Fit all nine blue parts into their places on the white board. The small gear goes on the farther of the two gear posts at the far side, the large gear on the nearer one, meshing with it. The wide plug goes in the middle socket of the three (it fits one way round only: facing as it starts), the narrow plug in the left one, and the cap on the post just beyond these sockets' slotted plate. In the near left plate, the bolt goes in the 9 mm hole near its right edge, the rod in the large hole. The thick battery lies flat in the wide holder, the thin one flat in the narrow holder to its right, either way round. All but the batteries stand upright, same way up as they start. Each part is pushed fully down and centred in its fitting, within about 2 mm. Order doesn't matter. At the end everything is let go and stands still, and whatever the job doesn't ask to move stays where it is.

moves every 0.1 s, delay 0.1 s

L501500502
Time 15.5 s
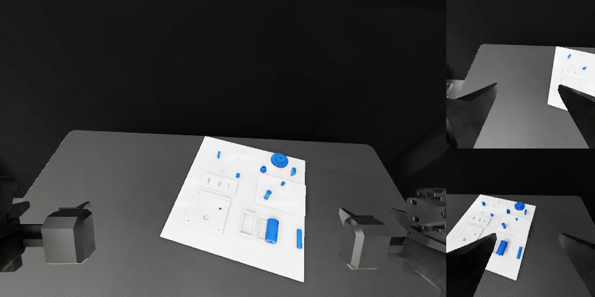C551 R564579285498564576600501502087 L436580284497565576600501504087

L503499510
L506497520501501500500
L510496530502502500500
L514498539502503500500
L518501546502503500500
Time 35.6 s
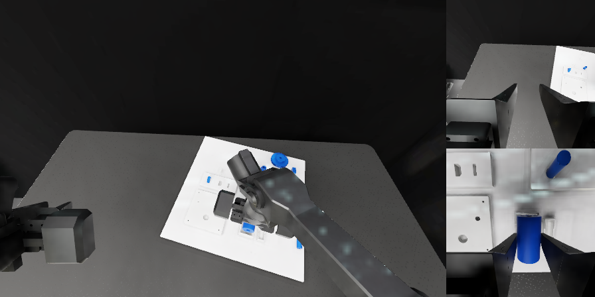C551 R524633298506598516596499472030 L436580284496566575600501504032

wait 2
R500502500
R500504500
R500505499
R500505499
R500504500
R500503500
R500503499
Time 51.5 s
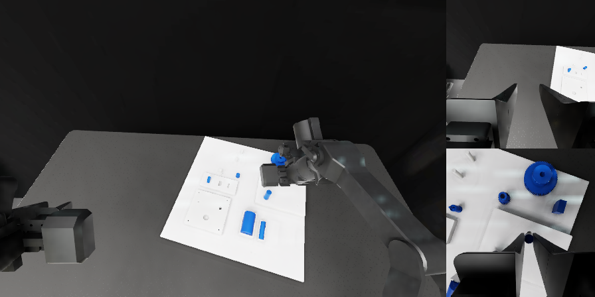C551 R552632330497594533600500508010 L436580284496566575600501504032

hold
hold
hold
hold
R485501496500497500491
R446504487500488500491
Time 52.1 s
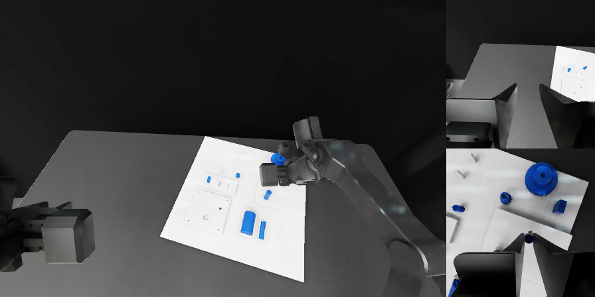C551 R552632329498594533600500509010 L436580284496566575600501504032

R405507472500478500491
R385508456500473500491
R397508449500475500491
R433505462500483500491
R474502483500493500491
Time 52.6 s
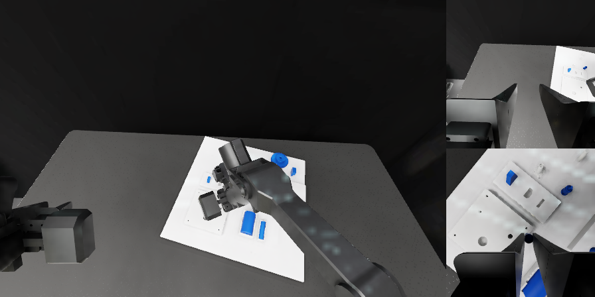C551 R508635312486594530590500543010 L436580284496566575600501504032

R497500497
hold
hold
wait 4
R500501500
R500503500
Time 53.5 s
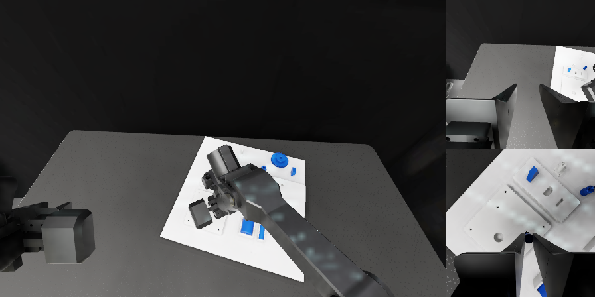C551 R504635309485594530589500546010 L436580284496566575600501504032

R500504500
R500504500
R500504500
R500504500
R500505500
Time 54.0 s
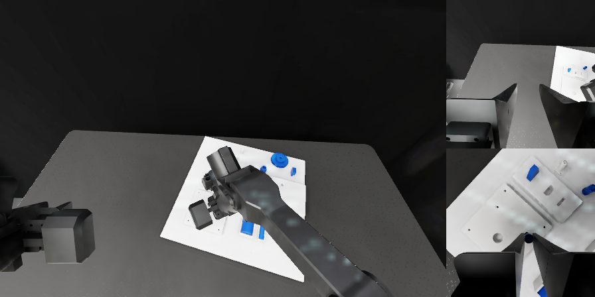C551 R504637310485594530589500546010 L436580284496566575600501504032

R500504500
R500504500
R500506499
R500506499
R500505500
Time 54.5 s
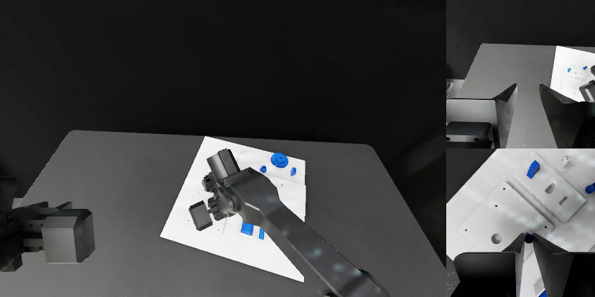C551 R504639309485594530589500546010 L436580284496566575600501504032

R500505500
R500504500
hold
hold
hold
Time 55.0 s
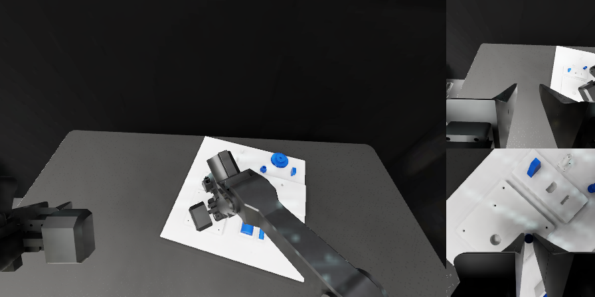C551 R504640310485594531589500546010 L436580284496566575600501504032

R500502499
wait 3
R500501499500499500521
R501501500500500499521
R500495500500500500519
R500485501
R504483502
R508484503
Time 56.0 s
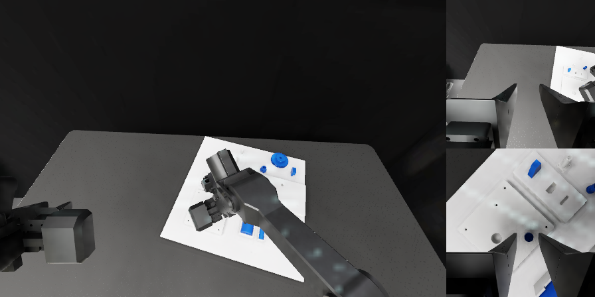C551 R505638309485594530588499547030 L436580284496566575600501504032

R506491502
R502495501
R499498500
hold
R500498500
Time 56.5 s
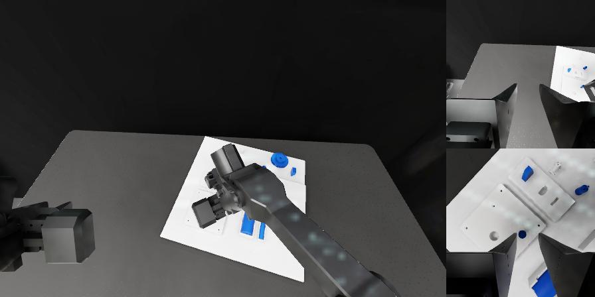C551 R506635310485594530589499546030 L436580284496566575600501504032

R500498500
R500498501
hold
R521495508500505500500
R567487522500516500500
R605481528500525500500
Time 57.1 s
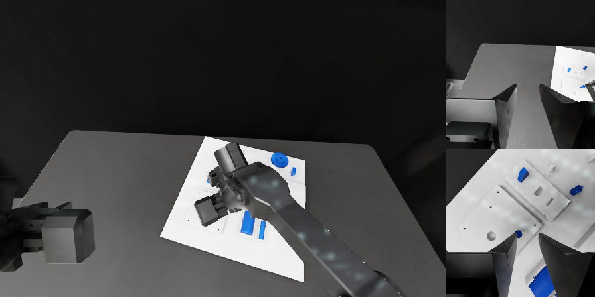C551 R512633312486594531591500542030 L436580284496566575600501504032

R593484520500522500500
R544492507500511500500
R506499500
R497500499
hold
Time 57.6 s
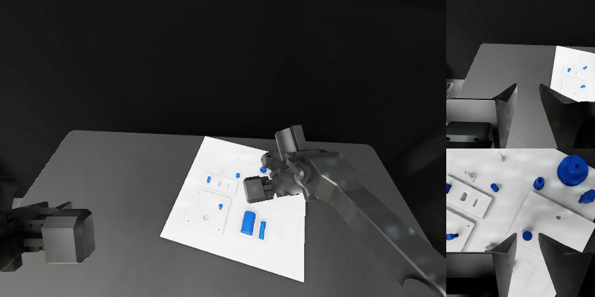C551 R539628319494594534598499520030 L436580284496566575600501504032

hold
hold
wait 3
R500509501
R499526501
R498530501
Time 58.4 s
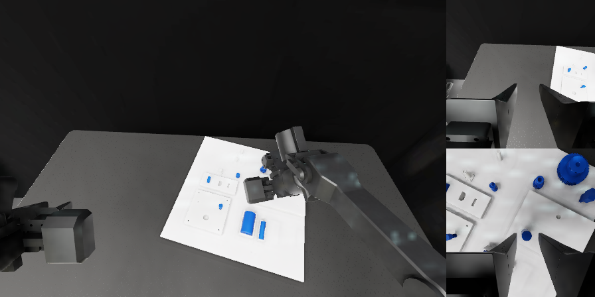C551 R540630319494594534598499520030 L436580284496566575600501504032

R499519500
R500505500
hold
hold
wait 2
R500499500500500500471
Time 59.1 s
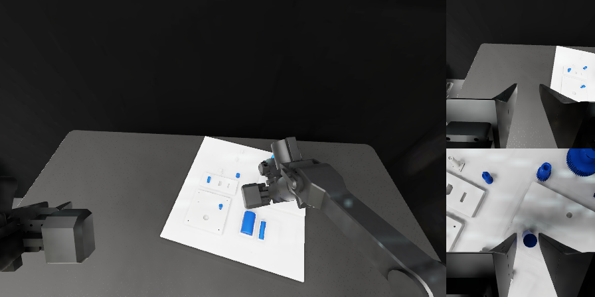C551 R539637319494594533598499520030 L436580284496566575600501504032

R500500500499500500471
R500499500500500500485
R500500500500500500487
R500491499500500500487
R500480499500500500487
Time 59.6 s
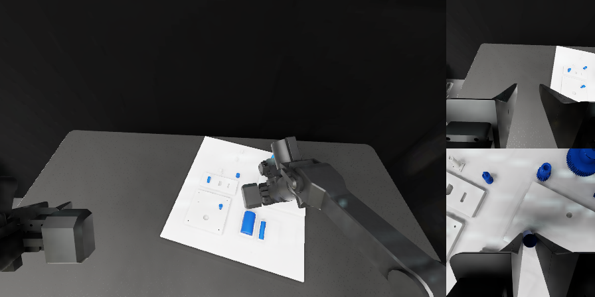C551 R539636319494594533598499520013 L436580284496566575600501504032

R490469495
R479462492
R483476493
R495492498
R502501501
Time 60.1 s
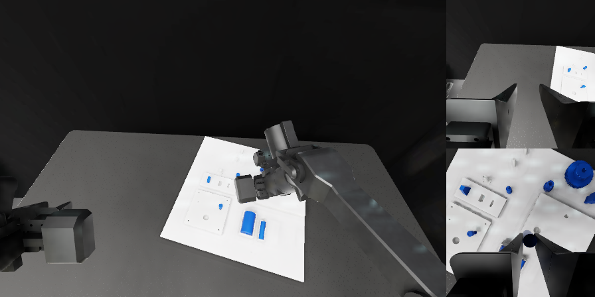C551 R533624317493594534598500520013 L436580284496566575600501504032

hold
hold
hold
R488501497500497500490
R457505490500488500490
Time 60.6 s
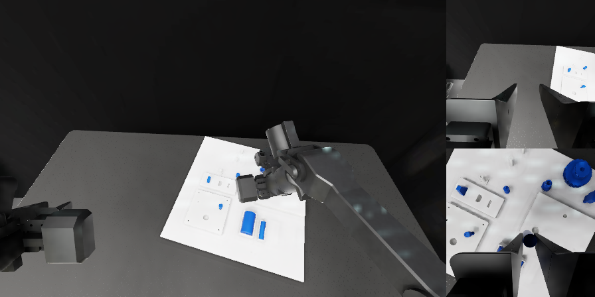C551 R534624317494594533598500520013 L436580284496566575600501504032

R423510479500479500490
R405513469500475500490
R413511465500477500490
R442507473500484500490
R476503488500493500490
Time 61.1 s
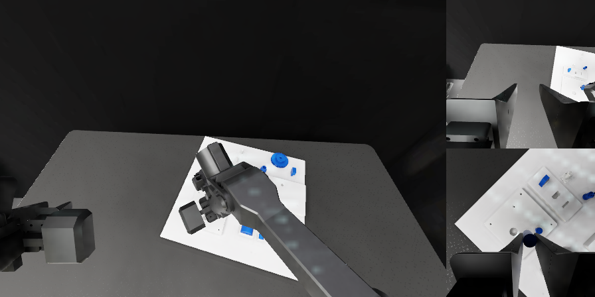C551 R497629304483594529586499552013 L436580284496566575600501504032

R496501498
R502500501
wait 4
R500502500
R500504499
R500505499
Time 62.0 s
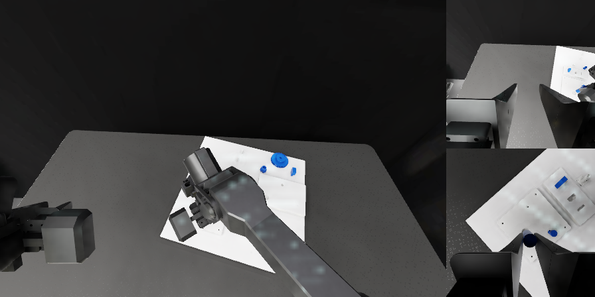C551 R494630303482594528584499555013 L436580284496566575600501504032

R500505500
R501505500
R501505500
R500505500
R500505500
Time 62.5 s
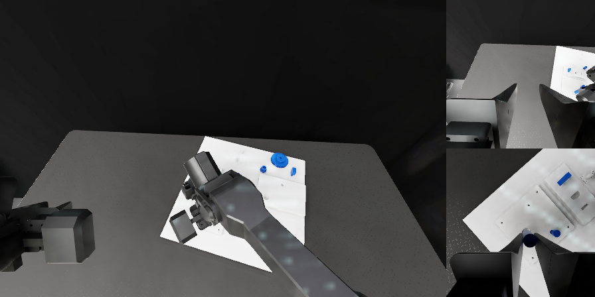C551 R494632302482594528584499555013 L436580284496566575600501504032

R500504500
R500505500
R500506500
R500505500
R500504500
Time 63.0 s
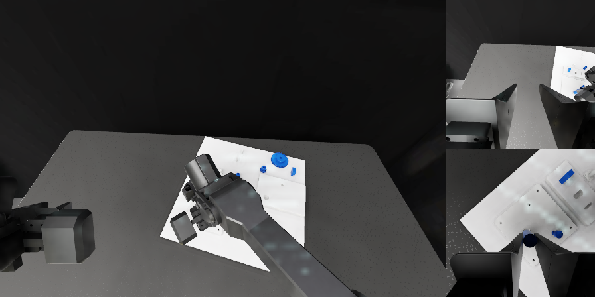C551 R494634302482594529584499555013 L436580284496566575600501504032

R500503500
R500504499
R500504499
R501505500
R500506500
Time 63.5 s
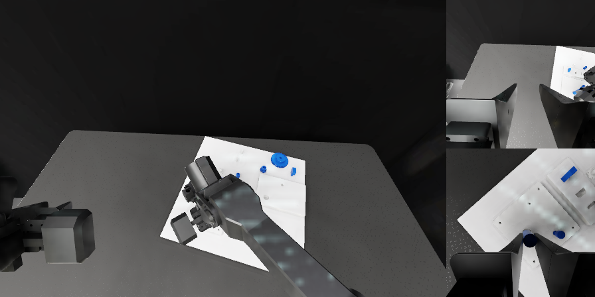C551 R494635302482594529584499555013 L436580284496566575600501504032

R501506500
R501505500
R501505500
R500503500
R501502500
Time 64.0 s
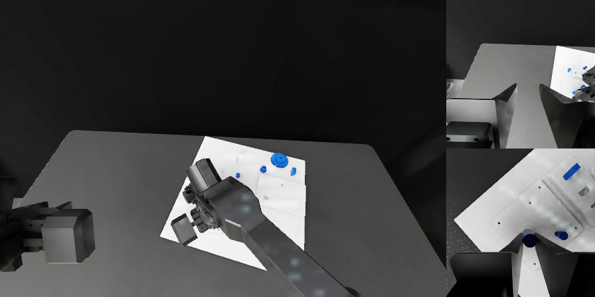C551 R494637302482594529584499555013 L436580284496566575600501504032

R500502499
R500502499
R501503500
hold
hold
R500500500
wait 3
R500500500500500500516
R500500500500500500516
R500489499500500500516
R500474500
R505470504
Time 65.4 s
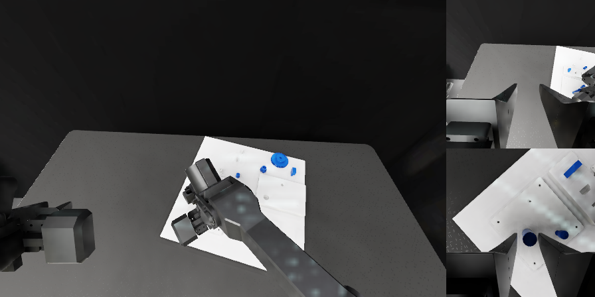C551 R495636302482594528584499555029 L436580284496566575600501504032

R508474508
R507487506
R502494502
R499498500
R499497500
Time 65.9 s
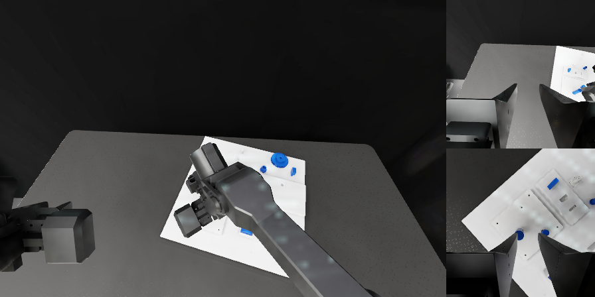C551 R497628304482594529584499555028 L436580284496566575600501504032

R500498500
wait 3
R501500503
R504503511503502502500
R509506521506504503500
R515509530508507504500
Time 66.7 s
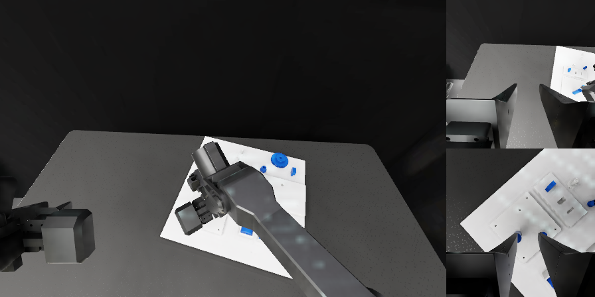C551 R498628307481593531585499553028 L436580284496566575600501504032

R520509537510508506500
R526510542512510507500
R533510544513510507500
R538509544514511506500
R542507541514511505500
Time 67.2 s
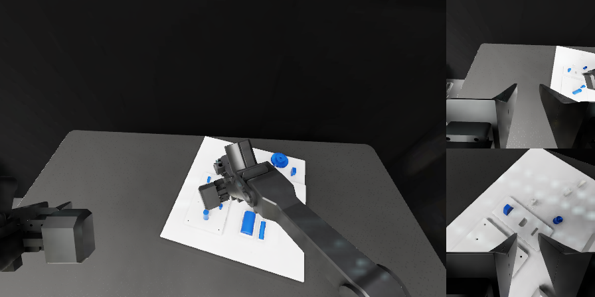C551 R510634326478583552592499540028 L436580284496566575600501504032

R544505537515511505500
R545504532514511505500
R544503527514510504500
R539500521512509503500
R534501514510507502500
